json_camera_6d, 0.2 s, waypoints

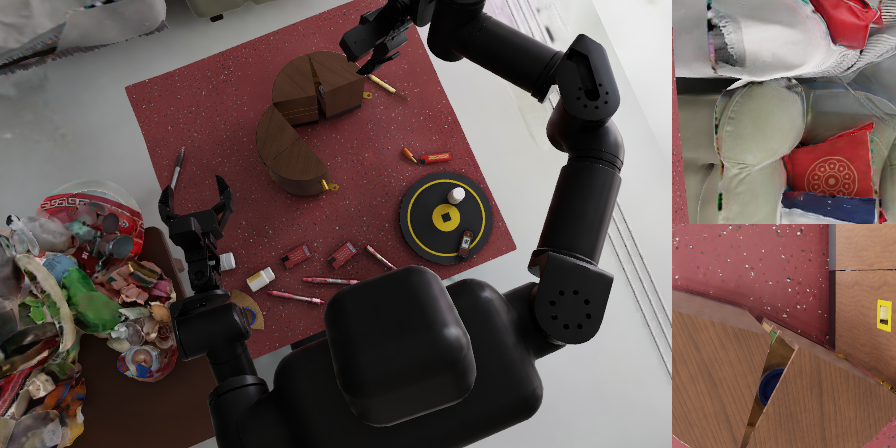R 48 -344 1132, -35 20 92, -60 -80 -6, 25. L -294 -98 1100, -21 -89 40, 98 -22 2, 94. Camera 1349, 0 -13 -99
{"right": {"position": [0.048, -0.344, 1.132], "rotation": [-0.721, 0.569, -0.396, -0.599, -0.799, -0.055], "gripper": 0.025}, "left": {"position": [-0.294, -0.098, 1.100], "rotation": [-0.067, -0.390, -0.918, 0.976, -0.216, 0.021], "gripper": 0.094}}

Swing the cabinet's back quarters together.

{"right": {"position": [0.068, -0.351, 1.153], "rotation": [-0.720, 0.564, -0.405, -0.595, -0.802, -0.058], "gripper": 0.026}, "left": {"position": [-0.294, -0.098, 1.100], "rotation": [-0.067, -0.390, -0.918, 0.976, -0.216, 0.021], "gripper": 0.094}}
